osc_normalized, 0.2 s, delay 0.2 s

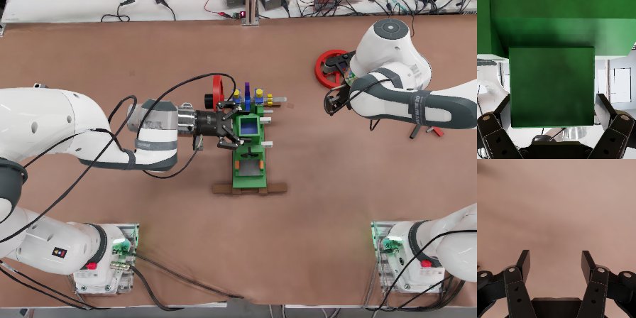R 409 -284 203, -1 0 -100, 33 -94 0, 60. L 341 10 235, 7 -95 -31, 100 5 6, 88. Camera -47 30 1042, 33 2 -94, -1 -100 -3

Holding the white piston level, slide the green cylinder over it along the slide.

[0.000, 0.000, 0.000, 0.000, 0.000, 0.000, -0.35, 0.000, 0.000, 0.000, 0.000, 0.000, 0.000, -0.99]
